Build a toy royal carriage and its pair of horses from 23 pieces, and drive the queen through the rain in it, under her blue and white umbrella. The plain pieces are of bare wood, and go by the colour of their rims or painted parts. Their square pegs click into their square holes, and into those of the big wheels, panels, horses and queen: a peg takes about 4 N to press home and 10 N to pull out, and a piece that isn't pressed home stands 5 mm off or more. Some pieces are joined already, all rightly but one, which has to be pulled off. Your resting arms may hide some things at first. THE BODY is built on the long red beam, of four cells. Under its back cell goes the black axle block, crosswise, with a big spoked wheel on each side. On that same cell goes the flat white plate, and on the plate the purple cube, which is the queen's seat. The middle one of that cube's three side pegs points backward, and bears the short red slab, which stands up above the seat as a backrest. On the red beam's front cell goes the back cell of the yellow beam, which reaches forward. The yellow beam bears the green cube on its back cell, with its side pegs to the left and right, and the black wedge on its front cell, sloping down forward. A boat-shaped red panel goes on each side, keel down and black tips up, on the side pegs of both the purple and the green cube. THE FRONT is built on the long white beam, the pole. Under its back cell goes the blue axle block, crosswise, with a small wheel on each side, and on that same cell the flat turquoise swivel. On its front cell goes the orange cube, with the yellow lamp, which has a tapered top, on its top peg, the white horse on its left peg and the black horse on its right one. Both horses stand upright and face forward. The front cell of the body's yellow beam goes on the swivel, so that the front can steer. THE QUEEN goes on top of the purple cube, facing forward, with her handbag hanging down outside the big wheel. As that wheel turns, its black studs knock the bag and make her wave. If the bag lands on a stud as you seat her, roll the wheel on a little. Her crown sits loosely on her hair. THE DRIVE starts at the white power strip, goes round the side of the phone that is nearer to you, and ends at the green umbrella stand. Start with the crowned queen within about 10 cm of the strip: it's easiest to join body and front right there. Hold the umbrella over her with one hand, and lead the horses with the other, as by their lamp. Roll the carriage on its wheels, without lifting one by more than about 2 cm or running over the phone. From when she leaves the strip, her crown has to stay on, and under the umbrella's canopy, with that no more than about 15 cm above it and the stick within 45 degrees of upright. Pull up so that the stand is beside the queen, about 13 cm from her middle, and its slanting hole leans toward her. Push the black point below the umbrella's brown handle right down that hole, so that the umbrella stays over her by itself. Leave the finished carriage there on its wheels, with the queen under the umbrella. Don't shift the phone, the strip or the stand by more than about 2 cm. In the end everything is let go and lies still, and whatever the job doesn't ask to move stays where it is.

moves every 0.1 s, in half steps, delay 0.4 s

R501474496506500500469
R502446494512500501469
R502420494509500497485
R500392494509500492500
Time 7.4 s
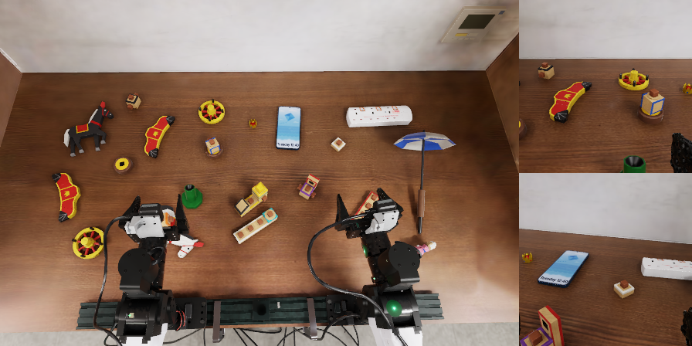C567 R562675313486509599599499514093 L446674311495513599600504505094

R500402506494498484500
R503424518480498477500
R503444532471496473500
R503444538473496471500
R505446547475494472500
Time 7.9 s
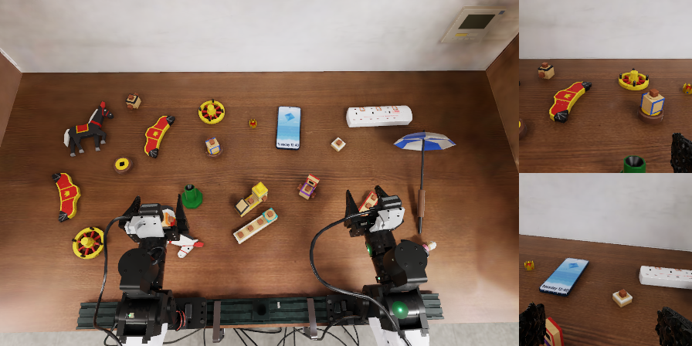C567 R562666313486509599599498515064 L446674311495513599600504505094

R505450554473492471500
R507458562472490473500
R507464569474488474500
R508474573474484476500
R506480577474482476500
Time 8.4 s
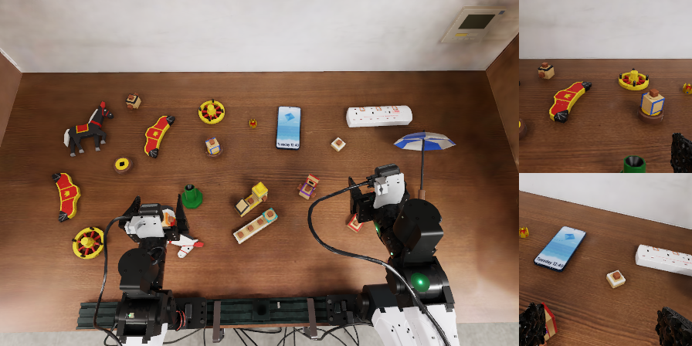C567 R562661320486539591597488520064 L446674311495513599600504505094

R505492581473480478500
R504496585475480480500
R505490562487484486500
R505500560489484488500
R505508560484482489500
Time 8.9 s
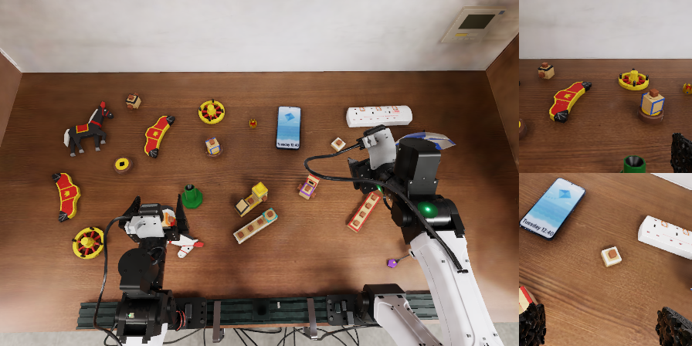C567 R564663333488567573593481532064 L446674311495513599600504505094

R505508560486484492500
R503522559484484491500
R505524562481482492500
R505526562483482493500
R506538558483482493500
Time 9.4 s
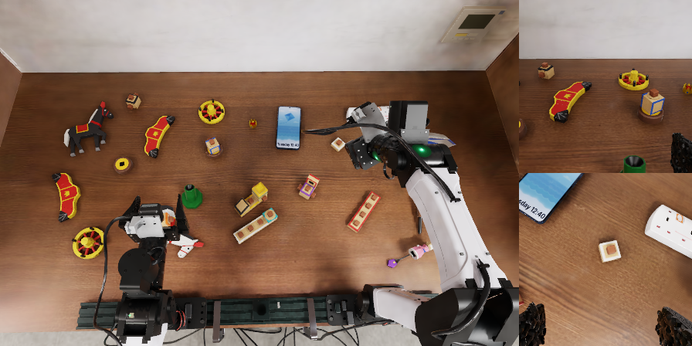C567 R565669345489581557588481544064 L446674311495513599600504505094

R506542556485482495500
R506548556483482495500
R506558550482482497500
R505558545486482498500
R505552541488484499500
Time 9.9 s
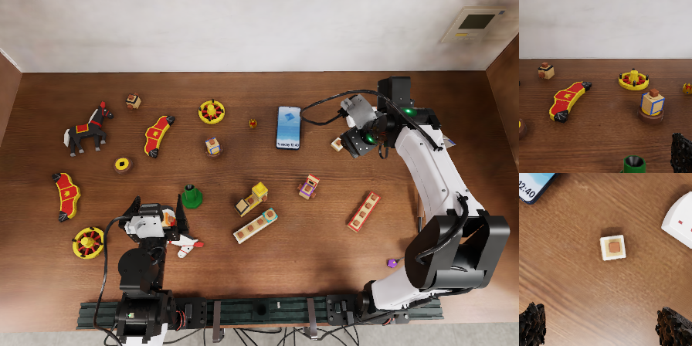C567 R565680354489591539582486555064 L446674311495513599600504505094

R502532534494488500500
R502524530498490501500
R501518525499492502500
R501520523499492502500
R502520521499494502500
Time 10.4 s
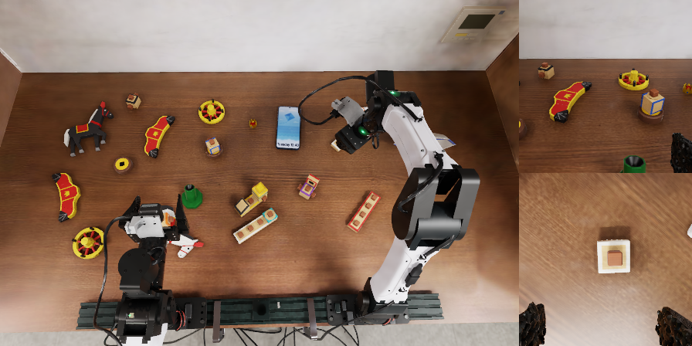C567 R566695361488597523577494564064 L446674311495513599600504505094

R501514519499494502500
R500508521
R500506521503496503500
R500508521505498504500
R498510522506498502500
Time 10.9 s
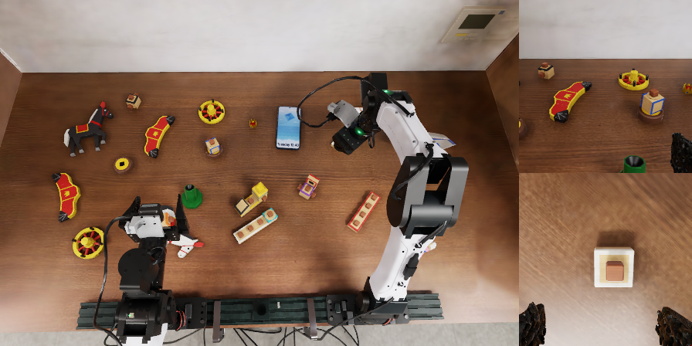C567 R566701363488598518574497567064 L446674311495513599600504505094

R499508518
R499508512
R499506510
R499506510
R499506510
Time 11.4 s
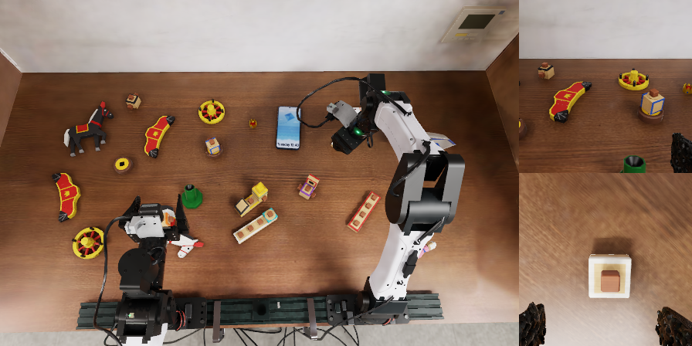C567 R566703364488597519574496567064 L446674311495513599600504505094

R500502508
R500496508
R500492508
R500492508
R500492508
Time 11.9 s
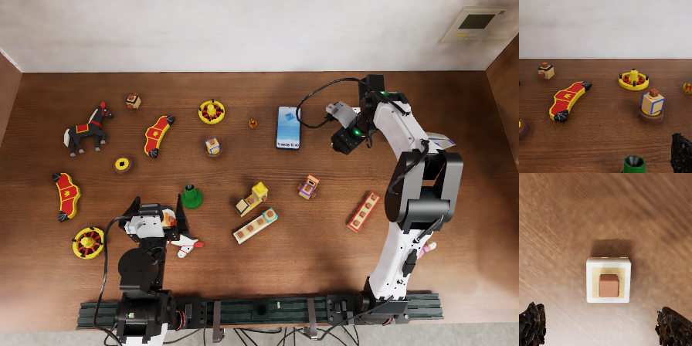C567 R566705364488598518574497567064 L446674311495513599600504505094

R500492508
R500492508
R500492508
R500494506
R501496504
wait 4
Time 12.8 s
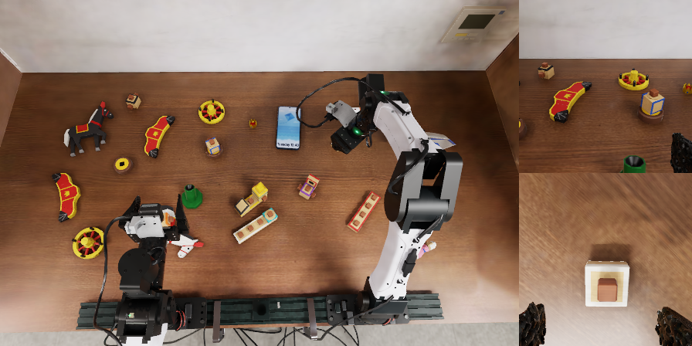C567 R566704365487597519573497568064 L446674311495513599600504505094

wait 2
R499516502
R496530505498500501500
R495536503
R494538498494500500500
R494528500
R494522500
R492520500496500501500
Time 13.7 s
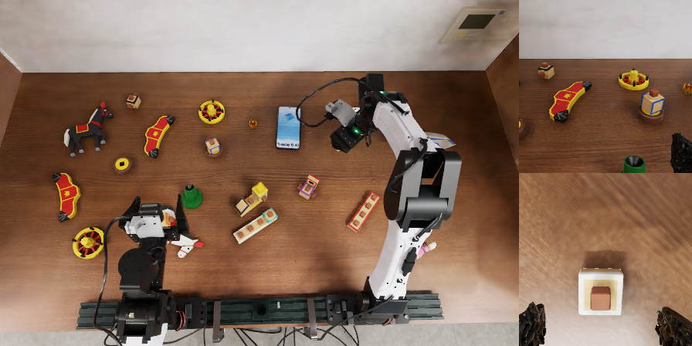C567 R566706367487597520573496568064 L446674311495513599600504505094

R492516498
R492518498
R490516499
R492514500
R492512498
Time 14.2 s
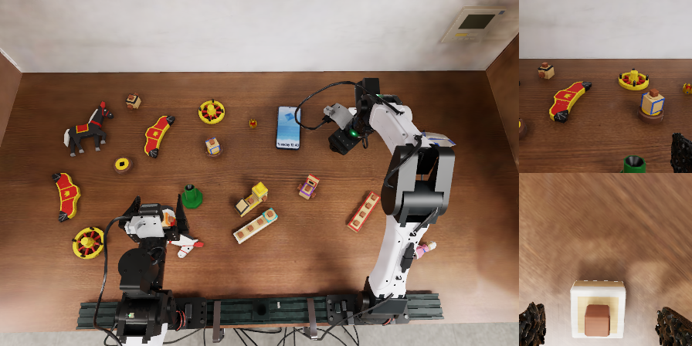C567 R566711368487597518573498568064 L446675311495513599600504505094

R493508496
R493506496
R493504496
R495504494
R495506494
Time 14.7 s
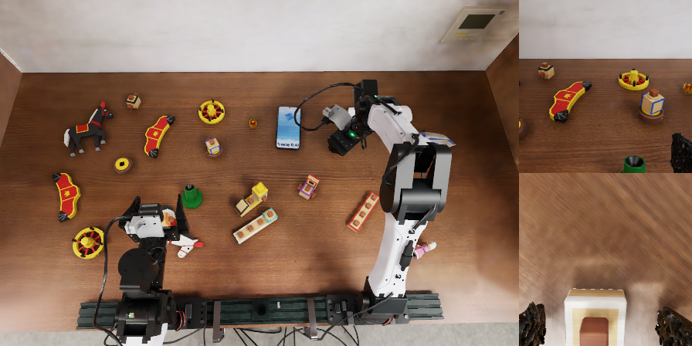C567 R566713368487598517573498568063 L446675311495513599600504505094

R495506494
R495504494
R495506494
R495504494
R495506494
R495506494
R495506494
R493504494
R495504494
R495506494
R495506494
R495504494
R495506494
R495506494
R495504494
R495504494
R495504494
R495506494
R495504494
R495504494
R495506494
R495504494
R495506494496502499460
R495506494496502499460
R495504494498502499460
R495504494498502499469
R495504494498500499469
R495504494498500499469
R495504494
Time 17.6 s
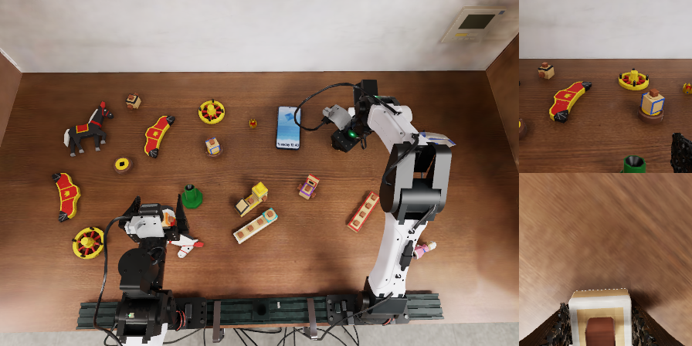C567 R566714368487598518573498568032 L446675311495513599600504505094

R495504494
R495504494
R495504494
R495504494
R495504494
R495504494
R495504494
R497504495
R499504496
R502504494
R504504495
R504504495
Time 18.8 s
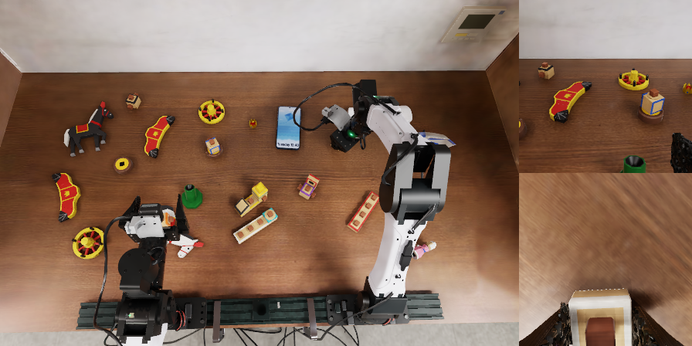C567 R565714368486598518573498568032 L446675311495513599600504505094

R504476495502502501490
R504450495504502499490
R511422483504518501490
R522392475506532500490
R532384476511544499490
R540394470509552497490
R545422461505556497490
R549440454502560499490
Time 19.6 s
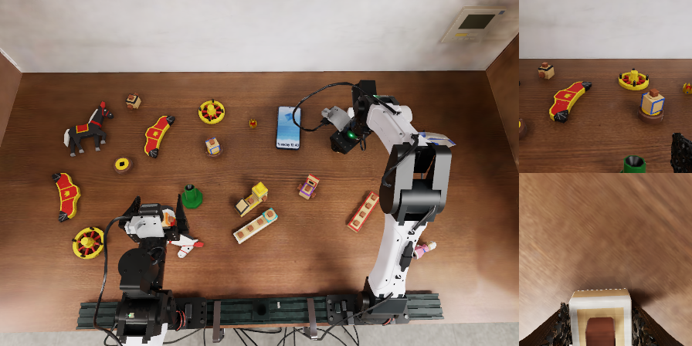C567 R564711365487598515576501565032 L446675311495513599600504505094

R552446451503562497490
R552444451505562497490
R552446451507562498490
R551450448507562498490
R551458448509562497490
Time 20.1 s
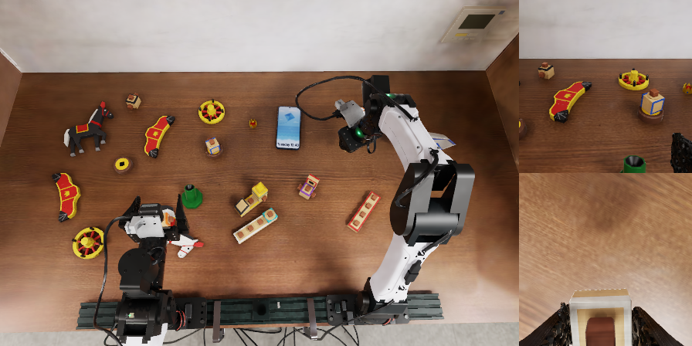C567 R567698358491598519591500541032 L446675311495513599600504505094

R548462450509562497490
R548466450509562497490
R548468450511562497490
R549474448513562498490
R547478447513562498490
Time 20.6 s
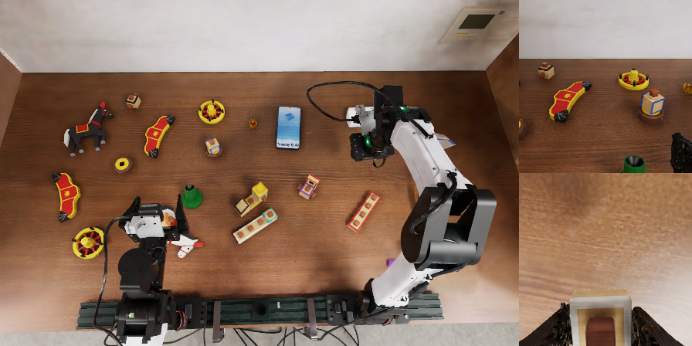C567 R573693347498598520600500508032 L446675311495513599600504505094

R547484445511562497490
R545490447511562497490
R543498446514562496490
R543504448514560496490
R537498461512546495490
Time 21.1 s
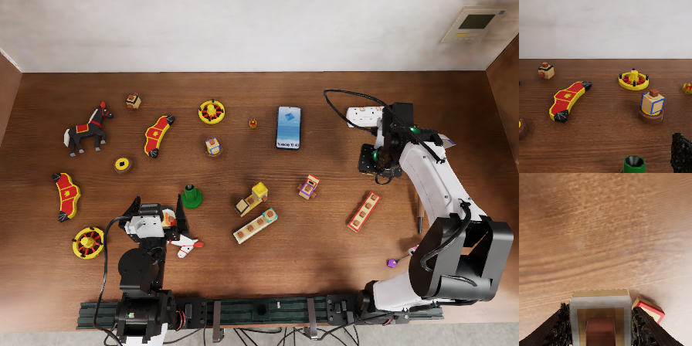C567 R578692336505597522596501473032 L446675311495513599600504505094

R533504472510536495490
R528506481510526495490
R527510481507522496490
R525506485507518496490
R524500490508516494490
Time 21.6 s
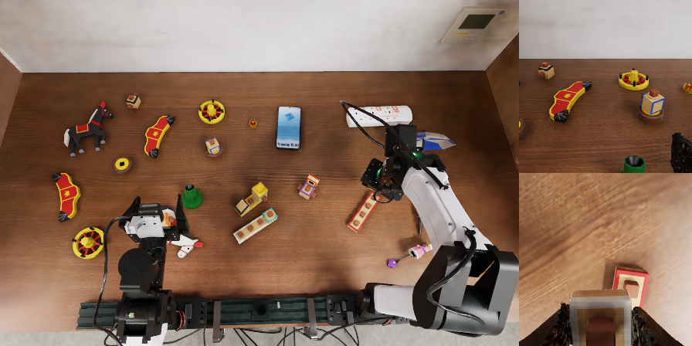C567 R581695327512597523583503445032 L446675311495513599600504505094

R523498492506512493490
R522498496506510493490
R521500498506508493490
R520502496506506493490
R520500496504506495490
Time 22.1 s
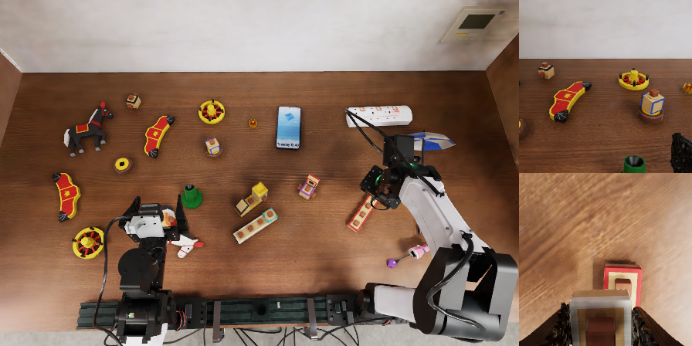C567 R582700324513596523578505438032 L446675311495513599600504505094

R520496496502506494490
R521490498504506495490
R520490497504506495490
R520490497504506495490
R520490497504506495490
